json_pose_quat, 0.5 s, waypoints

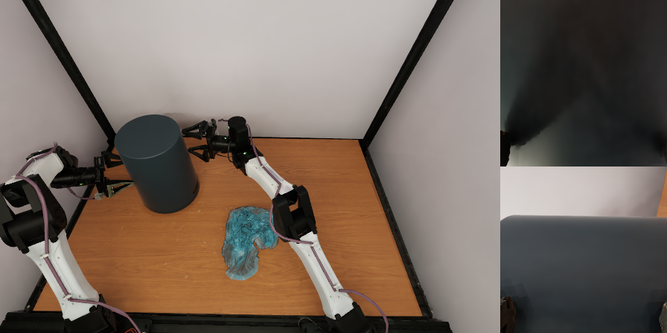R 532 155 209, 9 100 -2, 4 -2 -100, 90. L 435 350 163, 39 -88 -26, 92 39 5, 90. Camera -55 -56 811, 63 0 -78, 2 -100 1
{"right": {"position": [0.532, 0.155, 0.209], "rotation": [0.699, -0.713, 0.016, -0.048], "gripper": 0.090}, "left": {"position": [0.435, 0.350, 0.163], "rotation": [0.519, 0.447, 0.654, -0.320], "gripper": 0.090}}

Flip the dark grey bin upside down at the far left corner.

{"right": {"position": [0.527, 0.163, 0.173], "rotation": [0.693, -0.720, 0.019, -0.035]}, "left": {"position": [0.436, 0.362, 0.154], "rotation": [0.548, 0.397, 0.650, -0.347]}}
